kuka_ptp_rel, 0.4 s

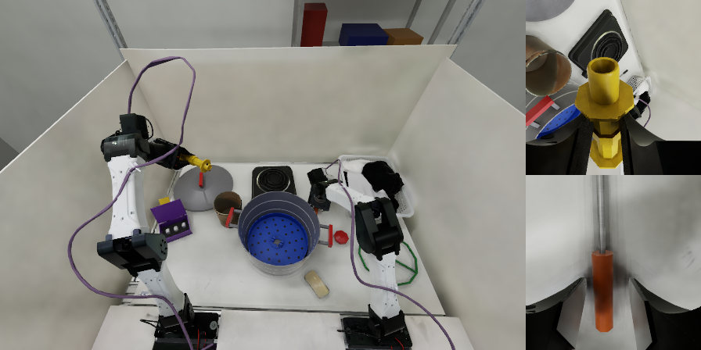R joints 18 128 94 -33 17 33, 472 -186 18, 44 -17 -88, -32 -95 2, 45. L joints 14 110 135 -75 23 -59, 443 322 360, 66 -24 -71, 63 -33 70, 24. Camera -75 35 873, 65 4 -76, 3 -100 -2

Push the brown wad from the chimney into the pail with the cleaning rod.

R: PTP_REL {A1 1.54, A2 -4.51, A3 8.94, A4 -12.57, A5 0.54, A6 1.64}
R: GRIP(67.9)
L: PTP_REL {A1 0.05, A2 -0.03, A3 0.01, A4 -0.19, A5 -0.23, A6 -0.11}
L: GRIP(0.0)
